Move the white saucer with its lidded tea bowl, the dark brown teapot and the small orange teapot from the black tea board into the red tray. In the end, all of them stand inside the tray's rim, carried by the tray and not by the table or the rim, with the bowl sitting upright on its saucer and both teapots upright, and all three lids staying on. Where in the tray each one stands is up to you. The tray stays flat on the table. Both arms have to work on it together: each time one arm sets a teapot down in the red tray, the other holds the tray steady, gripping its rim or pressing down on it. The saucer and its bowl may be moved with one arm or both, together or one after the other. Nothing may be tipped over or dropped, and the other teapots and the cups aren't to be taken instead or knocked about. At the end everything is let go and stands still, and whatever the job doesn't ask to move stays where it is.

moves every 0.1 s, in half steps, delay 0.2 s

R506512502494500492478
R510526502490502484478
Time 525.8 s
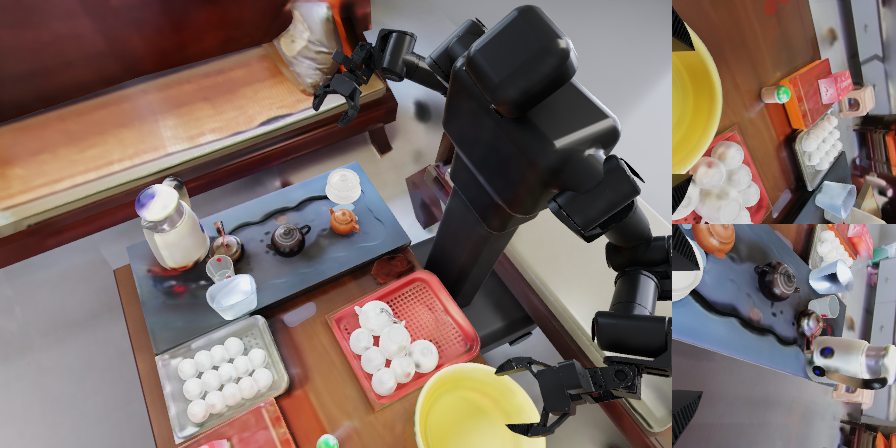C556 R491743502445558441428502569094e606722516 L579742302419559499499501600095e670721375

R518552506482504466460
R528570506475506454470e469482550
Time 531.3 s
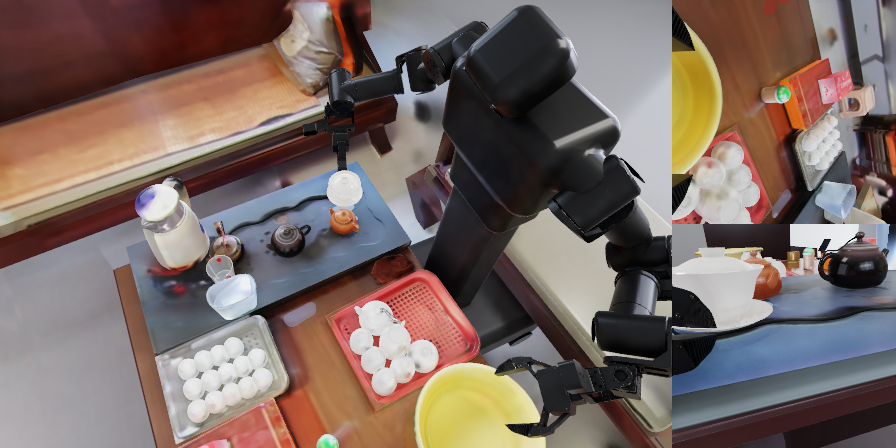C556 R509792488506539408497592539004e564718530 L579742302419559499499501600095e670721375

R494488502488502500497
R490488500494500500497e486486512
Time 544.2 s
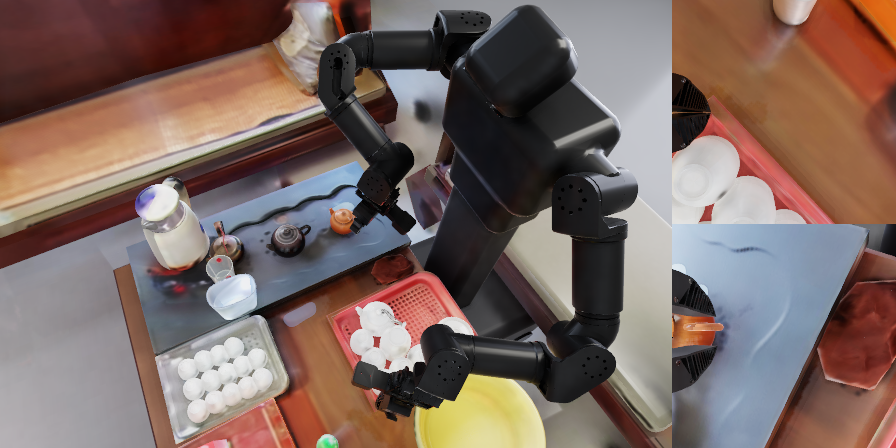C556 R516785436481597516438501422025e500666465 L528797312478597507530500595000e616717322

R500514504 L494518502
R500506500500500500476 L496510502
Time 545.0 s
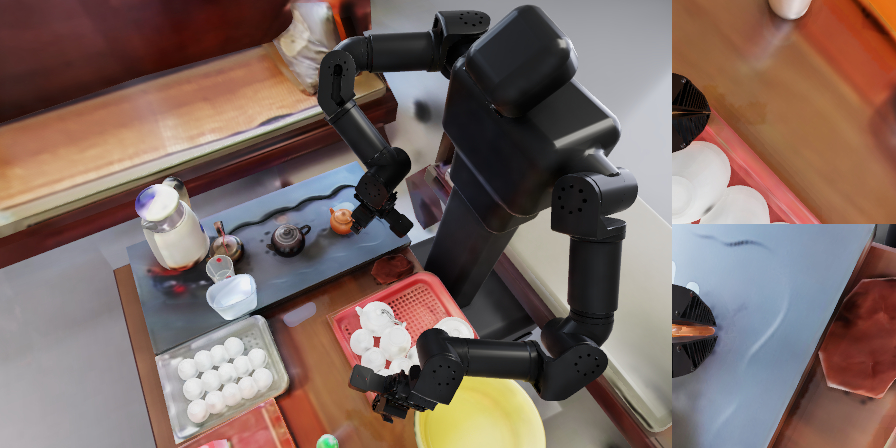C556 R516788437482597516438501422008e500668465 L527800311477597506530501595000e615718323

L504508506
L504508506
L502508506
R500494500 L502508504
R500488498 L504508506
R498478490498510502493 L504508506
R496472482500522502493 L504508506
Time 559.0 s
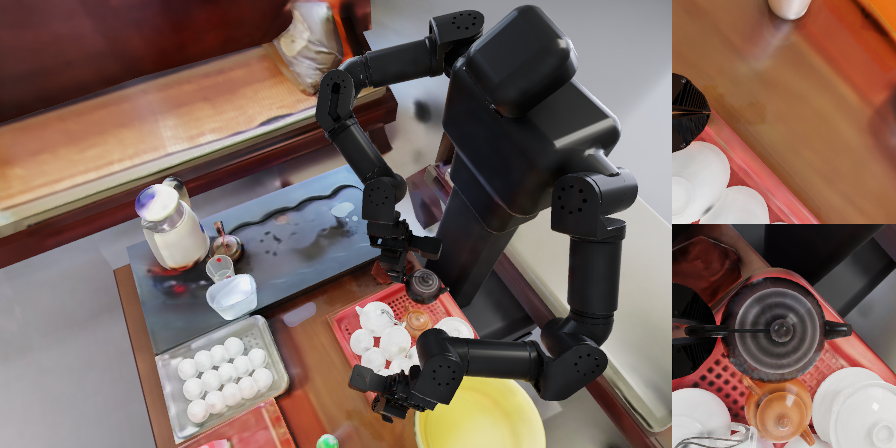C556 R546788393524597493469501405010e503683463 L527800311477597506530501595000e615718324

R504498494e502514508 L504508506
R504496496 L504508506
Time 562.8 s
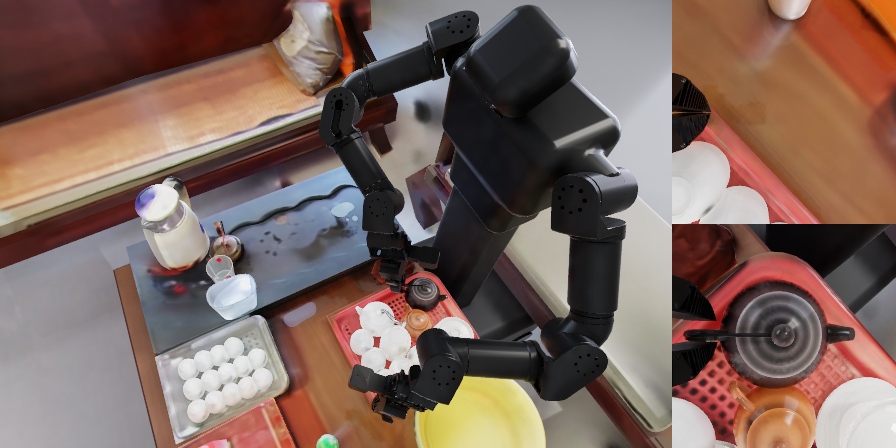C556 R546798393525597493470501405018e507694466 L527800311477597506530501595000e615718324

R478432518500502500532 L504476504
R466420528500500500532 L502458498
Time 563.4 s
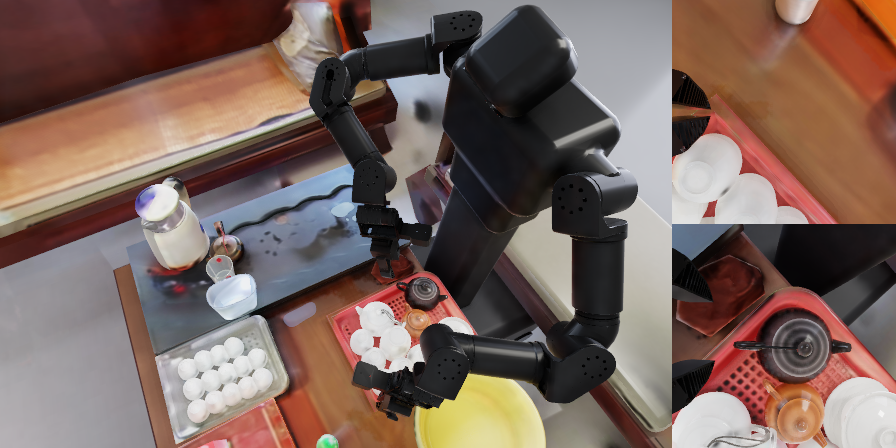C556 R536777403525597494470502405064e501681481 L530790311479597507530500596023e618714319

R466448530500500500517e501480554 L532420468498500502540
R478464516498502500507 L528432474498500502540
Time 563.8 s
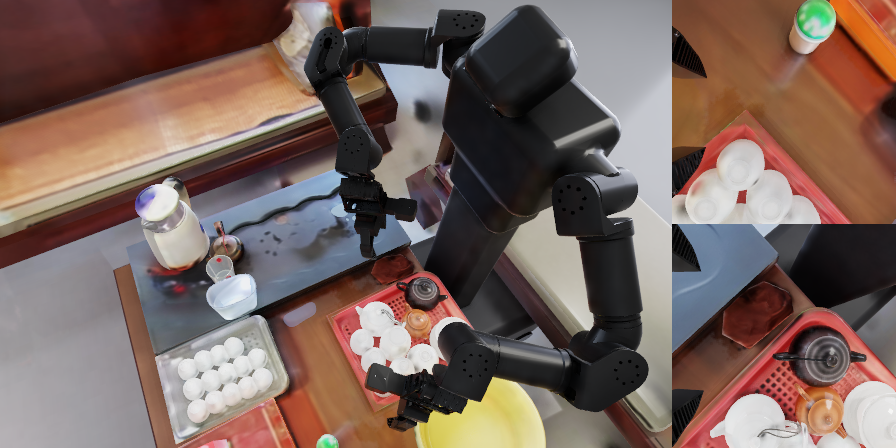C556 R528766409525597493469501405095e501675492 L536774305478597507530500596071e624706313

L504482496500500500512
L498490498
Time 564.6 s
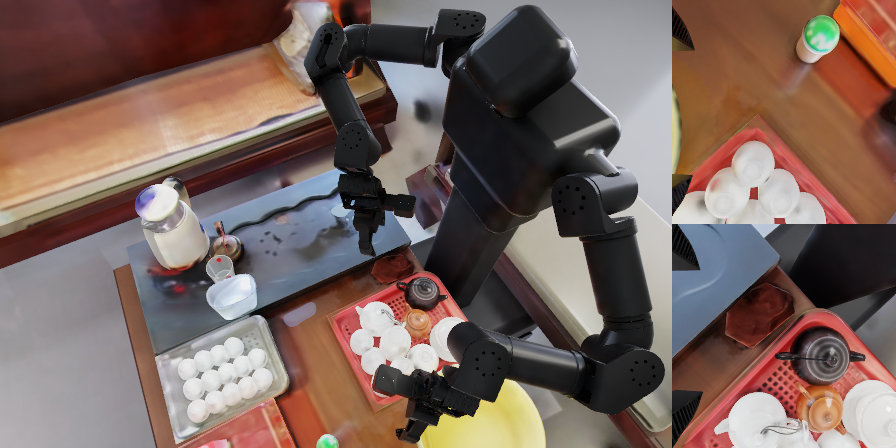C556 R528765410525597493470501405095e501675493 L538770303479597507530500596095e625704311

hold
hold
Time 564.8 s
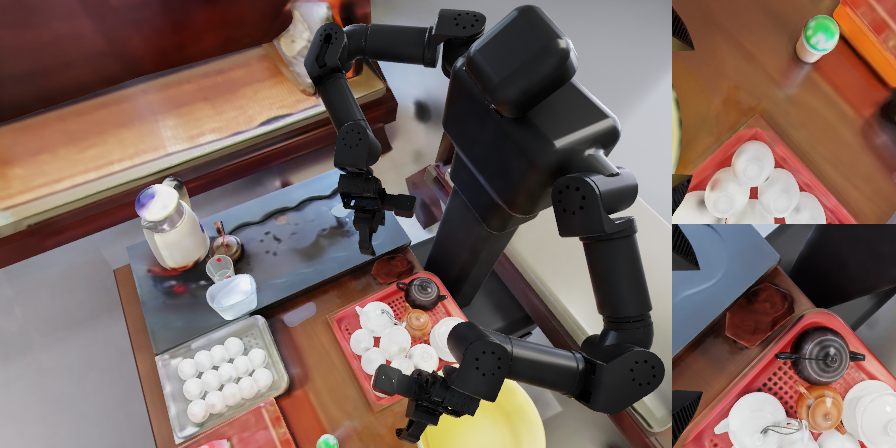C556 R528765410525597493470501405095e501675493 L538770303478597507530500596095e625704311

hold
hold
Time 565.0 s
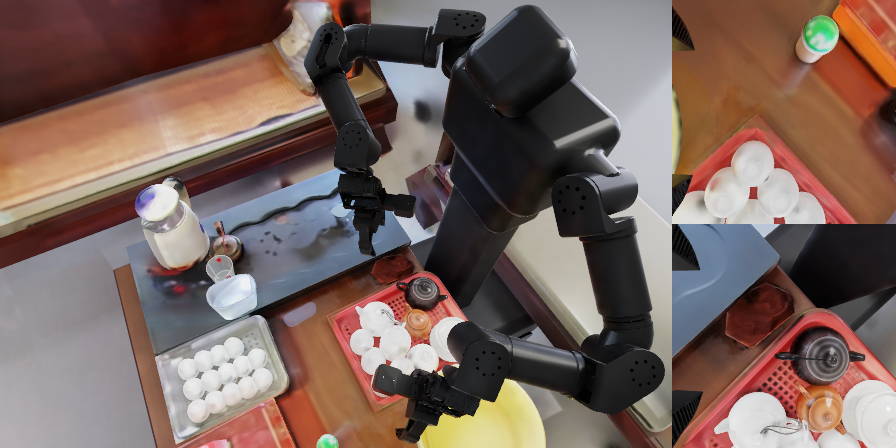C556 R528765410525597493470501405095e501675493 L538770303478597507530500596095e625704311

hold
hold
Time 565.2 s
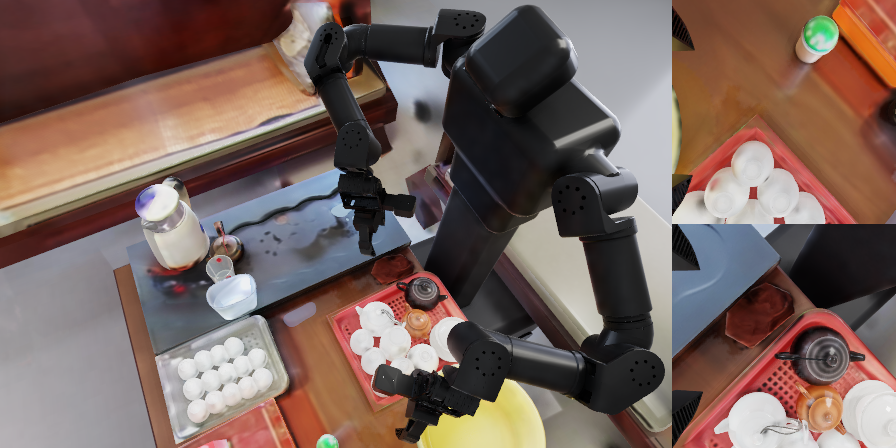C556 R528765410525597493470501405095e501675493 L538770303478597507530500596095e625704311

hold
hold
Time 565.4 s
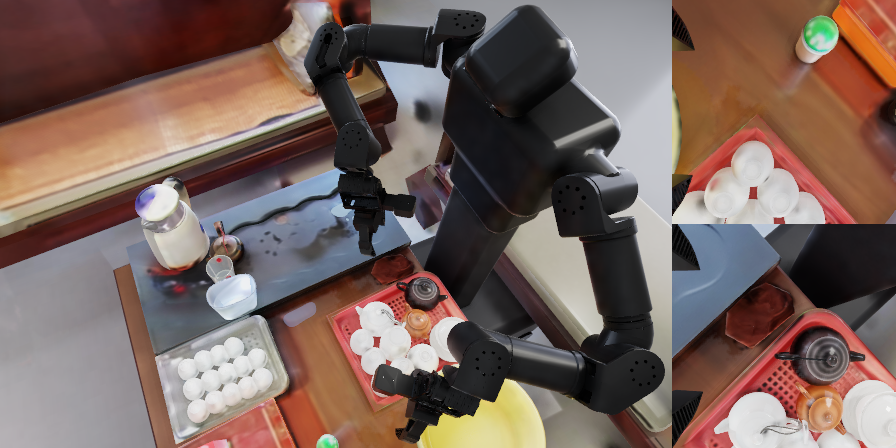C556 R528765410525597493470501405095e501675493 L538770303478597507530500596095e625704311

done
